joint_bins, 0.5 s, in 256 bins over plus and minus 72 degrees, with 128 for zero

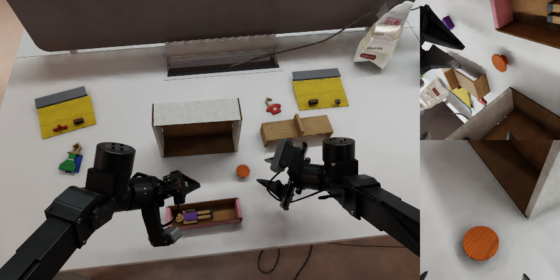R joints 3 112 65 2 -47 -38, 451 -150 69, 42 76 -50, 88 -48 0, 56. L joints -21 100 77 -24 35 148, 386 39 160, 26 -75 -61, 17 65 -74, 45. Camera 155 7 756, 50 -3 -87, -8 -100 0

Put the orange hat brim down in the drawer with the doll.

133 143 130 145 131 134 143 128 128 128 128 128 128 131
